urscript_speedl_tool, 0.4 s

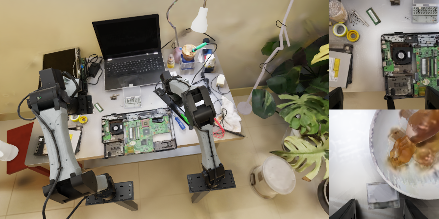R 73 958 626, 31 92 26, 65 -1 -76, 44. L -340 658 404, -5 89 45, 99 0 11, 79. Camera 972, -2 86 51, 100 2 0

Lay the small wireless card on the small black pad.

speedl(in_tool([0.000, 0.003, 0.000, -0.01, 0.01, -0.01]), a=5) # right
rq_move(144) # right
speedl(in_tool([0.000, 0.000, 0.000, 0.00, 0.00, 0.00]), a=5) # left
rq_move(51) # left
